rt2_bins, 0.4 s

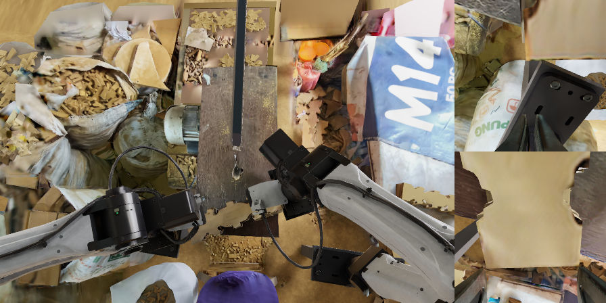R 145 -80 455, -7 10 -99, 90 44 -3, 67. L 41 188 482, 0 3 -100, -91 -41 -1, 7. Camera 58 -2 1123, 26 11 -96, 14 -99 -7

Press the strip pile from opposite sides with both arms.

0 134 114 117 141 136 126 237 118 123 116 126 127 127 238
